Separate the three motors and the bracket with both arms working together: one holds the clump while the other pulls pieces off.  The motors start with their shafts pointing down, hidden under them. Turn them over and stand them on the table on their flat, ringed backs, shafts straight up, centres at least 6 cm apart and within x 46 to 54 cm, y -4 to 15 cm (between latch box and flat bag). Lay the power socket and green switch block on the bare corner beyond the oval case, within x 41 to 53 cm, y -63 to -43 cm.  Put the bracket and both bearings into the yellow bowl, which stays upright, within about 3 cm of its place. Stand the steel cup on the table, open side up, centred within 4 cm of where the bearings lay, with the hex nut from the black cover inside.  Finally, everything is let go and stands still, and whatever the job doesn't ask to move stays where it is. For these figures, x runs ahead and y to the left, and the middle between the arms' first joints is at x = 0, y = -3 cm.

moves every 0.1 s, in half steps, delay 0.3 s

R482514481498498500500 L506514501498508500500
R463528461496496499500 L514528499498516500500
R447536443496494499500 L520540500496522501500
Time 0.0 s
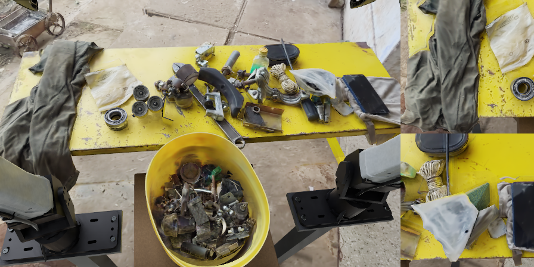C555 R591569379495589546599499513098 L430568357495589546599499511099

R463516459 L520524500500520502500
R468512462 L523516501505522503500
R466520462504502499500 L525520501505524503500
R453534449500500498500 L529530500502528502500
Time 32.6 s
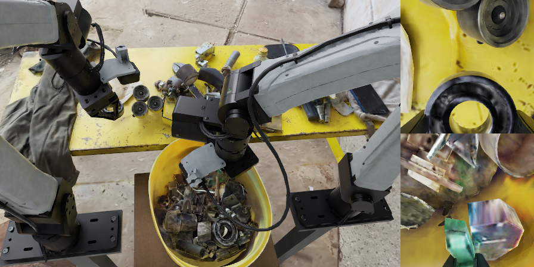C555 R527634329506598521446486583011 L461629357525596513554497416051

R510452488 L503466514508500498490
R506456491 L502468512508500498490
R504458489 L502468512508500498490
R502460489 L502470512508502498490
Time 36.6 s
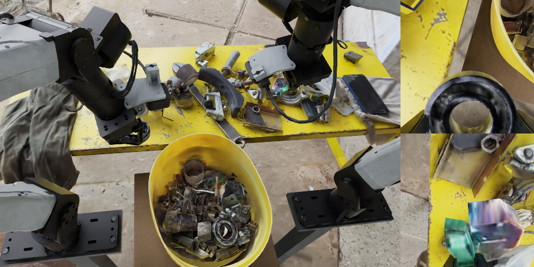C555 R559605358514597519472485595011 L479619335530594513540500408051

R535504560501502504490 L507518466497492507490
R544504573501506504490 L513518456497496507490
R533506561 L506516470499492506490
R531506561501500504490 L506516472500490508490
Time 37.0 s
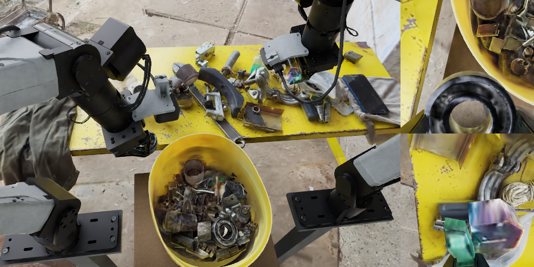C555 R568604367516597517478487597011 L484619328531594511537499407051

R536506564501502504490 L508518470500490508490
R544506575501506504490 L515518462500494508490
R535508560 L505516476501490506490
R535508560501502504490 L506516478501490506490
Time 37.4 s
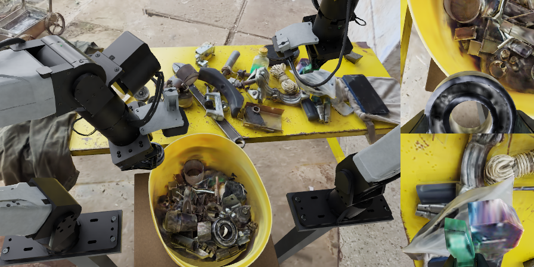C555 R576604376517597516484487598011 L488619321531595510533499406051

R540508563499504504490 L509516476503490505490
R548508576499506504490 L518516468503494505490
R538510557 L512514479503490505490
R536516554498504502490 L515512485505488505490
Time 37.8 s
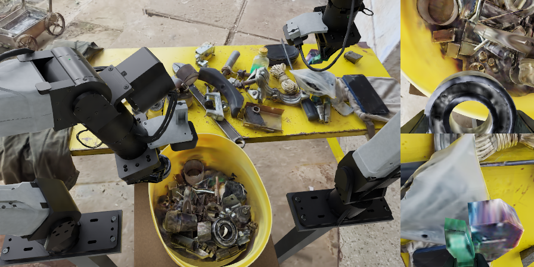C555 R583604385518597515490486599011 L491620315531595508531498405051

R538516557499506504490 L519512482507490503490
R550520571501508504490 L527512474507492503490
R542520553499506504490 L520510488506490501490
R539526551498506502490 L523510491506488501490
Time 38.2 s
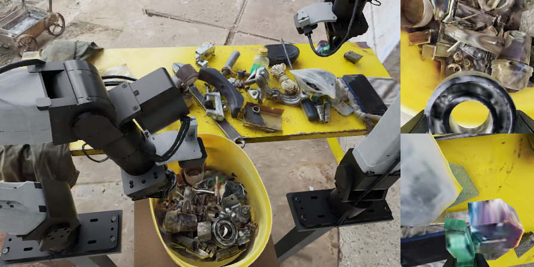C555 R591604394519597514496486599011 L495620308529595505527497404051

R538528557499506504490 L526508488508488500490
R550536571499510504490 L534508477508492500490
R539534551499506504490 L528504488508492498490
R540540547498508502490 L532502495509490496490
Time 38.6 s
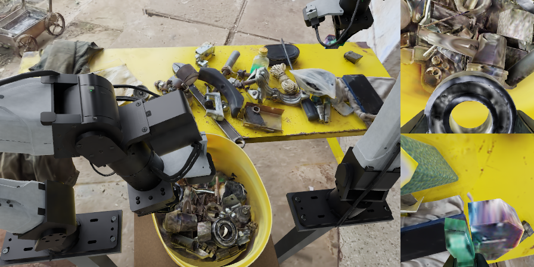C555 R598606402519597513502486599011 L498621302528596504525496403051

R539544549498508502490 L536504495509490494490
R548550566501510504490 L540508486509494494490
R539548549499508504490 L533504493509492494490
R542554544498510502490 L533512499509490492490
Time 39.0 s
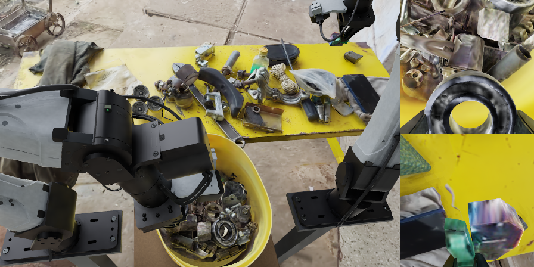C555 R605609410520597512508486599011 L500623296526597503523497403051

R538556547501510504490 L531522502509488492490
R540560557503512504490 L530530498509490494490
R534554544501510504490 L521530502509490496490
R522558526500510502490 L514534507509490496490
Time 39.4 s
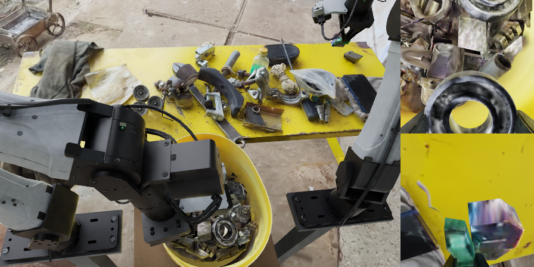C555 R611615417520597510513487598011 L503625292526596502521496402051

R511554516500506502490 L511534512509490496490
R506556511500506502490 L508536511510490498490
R506562507499506504490 L508534511510490498490
R503562505499506504490 L509530512510492498490
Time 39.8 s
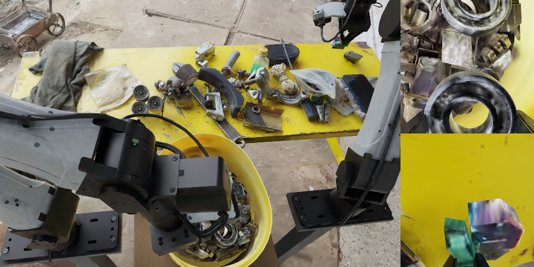C555 R615622423521597510518487597011 L506628290528596502521496402051

R505558505498504502490 L507526515509492496490
R505554505 L507524513510492498490
R506552507498504502490 L505522513510492498490
R505552505496504503490 L505524513510492498490
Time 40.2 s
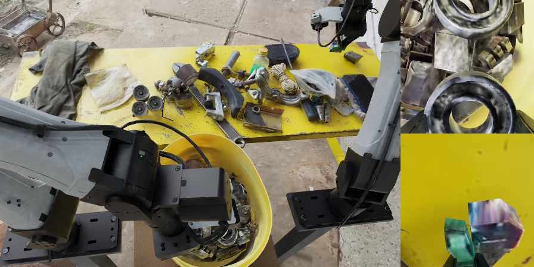C555 R615625423521597510520486597011 L507631289528596502522496402051

R505552503496504503490 L503524514510492498490
R504546501 L501520514508492500490
R504540499 L501516514508492500490
R504536499 L499514516508492498490
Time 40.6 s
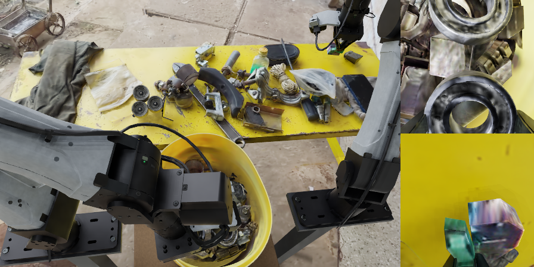C555 R616629424521597510521485597011 L508633288528596503522496403051

R504536497 L499512516508492498490
R504536497 L499512516508492498490
R504534497 L499510515508492500490
R504530497 L500506510506494501490
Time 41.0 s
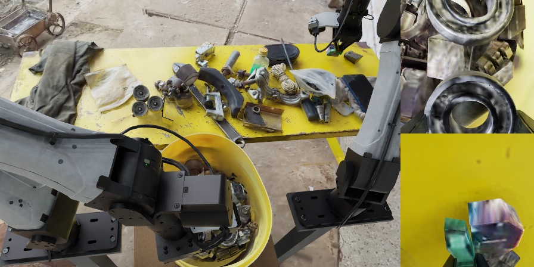C555 R616630424521597510521485597011 L508634288528596503522496403051

R504518497 L499504506
R504506499
hold
hold
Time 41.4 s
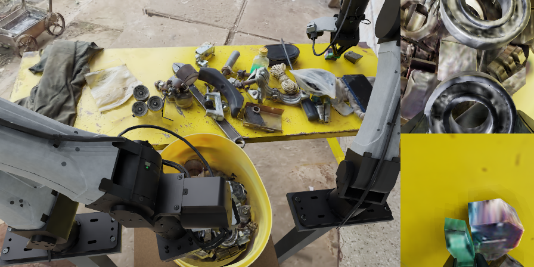C555 R616634424521597509522487597011 L508635290529596507526499403051

hold
R502500498500500500522 L500500498500502500514
R502500498500500500522 L500500498500502500513
R502500498500500500517 L500500500500502500512
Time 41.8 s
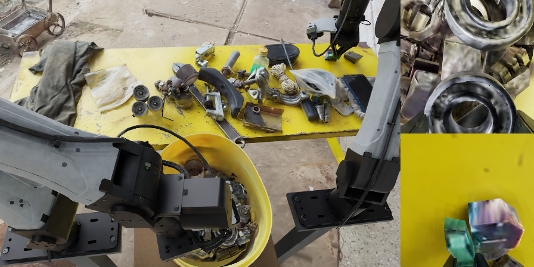C555 R616634424520598509522487597011 L508635290528596508526500403051

R498496500
R495494503
R495494503
R481454488 L496462503
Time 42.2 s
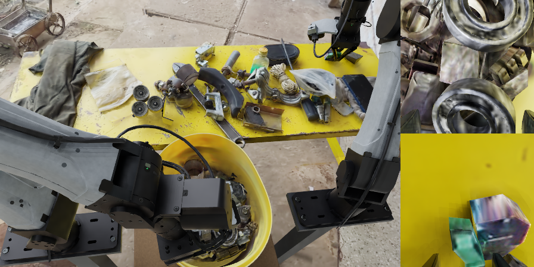C555 R617635424520598508523487596031 L508635290529595508526500403063

R470416474 L497422507
R454404456501504506500 L501416514500492498500
R438396447504508509500 L504430520499482496500
R429408441505510513500 L490464529498474502500
R425432434501512516500 L487482533497466505500
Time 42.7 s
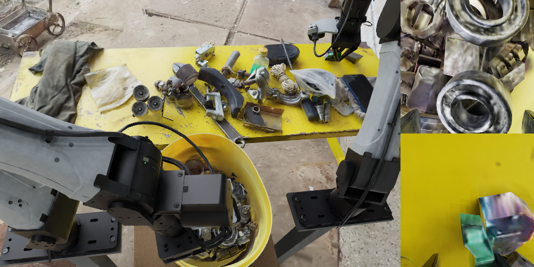C555 R616632422520598507523489597031 L509630290529595508526500403063

R425450432500512518500 L495480536498462498500
R423454434500512518500 L503480536499460494500
R441460453501510514500 L504482528499470494500
R441460453503510514500 L506484529499470494460
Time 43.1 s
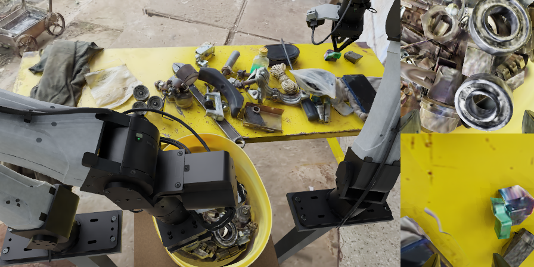C555 R606620414516598508528488595031 L508625294529595510536499407063

R436464448503512516500 L509484533498466492460
R427464435504512518500 L510484539498462492475
R441464453505510513500 L510484531500470492495
R440470455505510515500 L513484532500470492500
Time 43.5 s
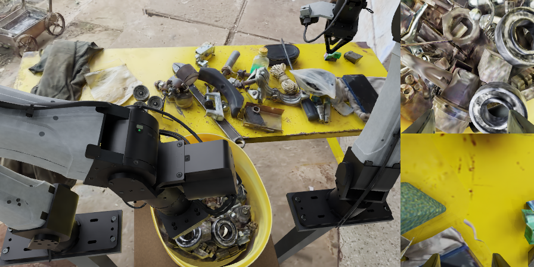C555 R598616407510599507533490594031 L508625298528595514549498413034

R436480450503512516500 L515486534500468492500
R426488438502512518500 L517486541500462490500
R440482457505510515500 L517486531500470490500
R441482461510512516500 L517484533500470490500
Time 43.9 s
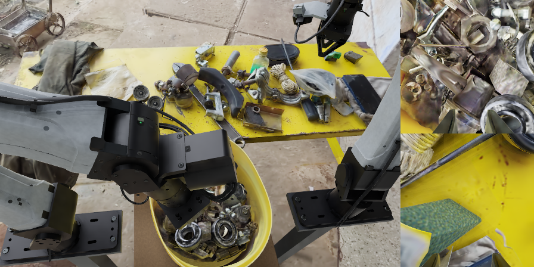C555 R590613400506600508537491593031 L508624301527595517559497420019

R439488460510514516500 L518484535500468490500
R425496446508512517500 L517484541500462490500
R437490464507510515500 L515484534502470489500
R440492467508512517500 L515488534502470489500
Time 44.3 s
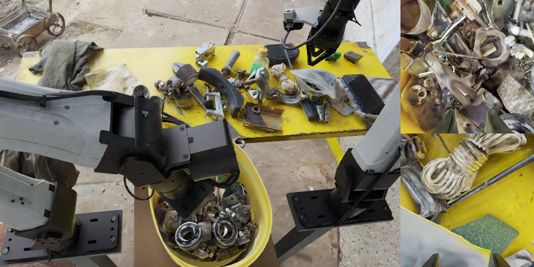C555 R581614391501600506541494591031 L508625305526594520570495429019

R439496464508514519500 L514490538502468489500
R430502449508514519500 L513496544500462490500
R439494462508510517500 L513494534500470492500
R438492466508512519500 L516502536502474491500
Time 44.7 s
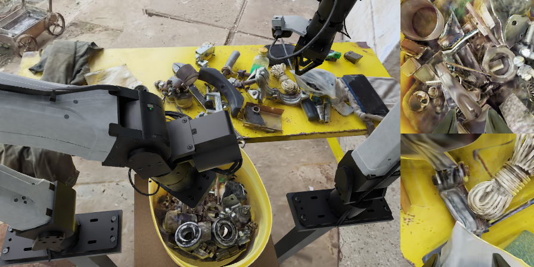C555 R572615382496600506546496589031 L509625310525594523580493441019

R436496466508514519500 L516510538502478491500
R431502455506514519500 L515518544502478491500
R439498464508512517500 L509516535503482493500
R455502481507512515500 L506528529501488496500
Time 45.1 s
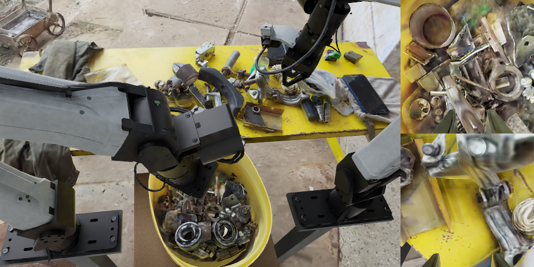C555 R563617374491599507550498587031 L510627315524594526587491452019

R468508492507512513500 L506534527502492498500
R473512495506508511500 L504538528
R474510495506506511500 L505534524
R475502499508504511500 L508524519
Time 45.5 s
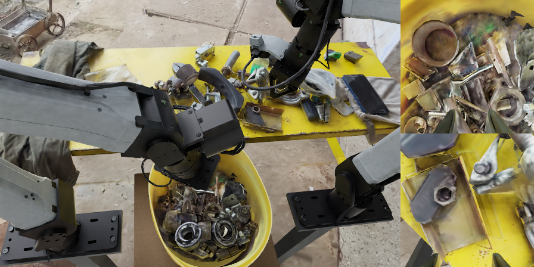C555 R556620367487599508553500585031 L511630319524593528590490458019

R476498501508502511500 L508520517
R478496503508500511500 L507518513
R480496500508500511500 L505518513
R480498500506500511500 L504518511
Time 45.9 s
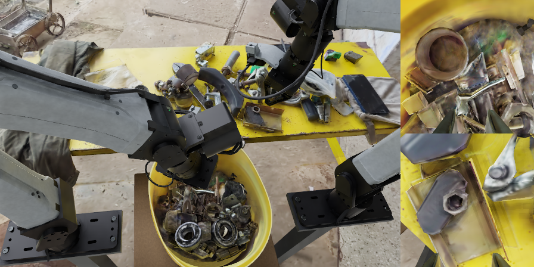C555 R554623366486599508556501583031 L511635322522593529592490461019

R479496498506500509500 L502518512
R480494500506500509500 L502514508
R484492501506500509500 L503510504
R486490503506500507500 L502506502
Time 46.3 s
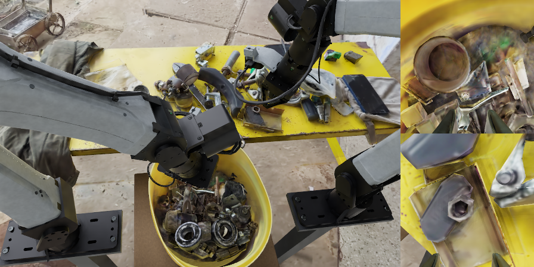C555 R553625365485598509556501583031 L511638324523593530592490461019

R488488502506500507500 L500504500
R488486502506500507500 L500504500
R488486502506498507500 L498504500
R488488502505498505500 L498504500
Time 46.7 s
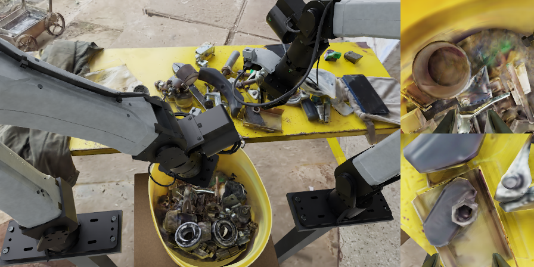C555 R552626365484598509557501582031 L512639325524592530591489461019

R492494502
R496498501
hold
hold
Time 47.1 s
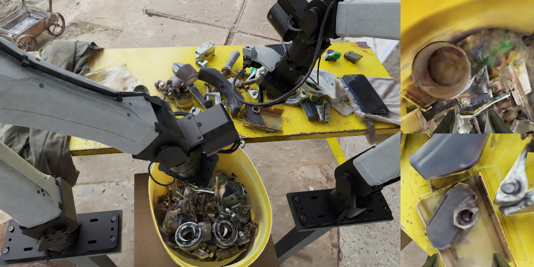C555 R551625365482598511557501582031 L512639325524593530591489461019

hold
R496520503 L506518511508496498500
R495534505 L512532520514492499500
R493544504500502500500 L515538525518490498500
R493542506 L518528529516490497500
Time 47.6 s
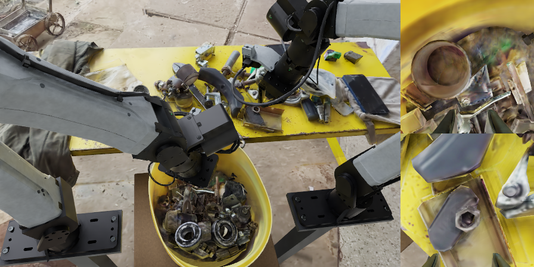C555 R551625365481598512556501583031 L512640325524593529591489460019

R491538508 L524514528515492493500
R494532509 L523508524511494492500
R493528507 L519508521509494494500
R495526505 L514510518507494494500
